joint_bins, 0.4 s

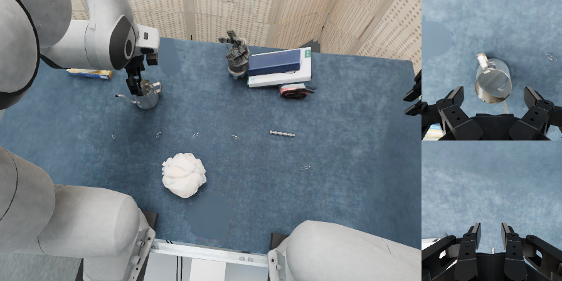R joints -8 -23 -14 -147 -6 124 28, 373 -411 269, -1 1 -100, -100 3 1, 30. L joints 5 2 0 -151 0 152 38, 428 286 112, -1 0 -100, -98 -21 1, 85. Camera -1 -1 815, 36 6 -93, 16 -99 0

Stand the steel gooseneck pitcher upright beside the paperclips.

128 128 128 128 128 128 128 90 129 149 128 128 128 151 135 255
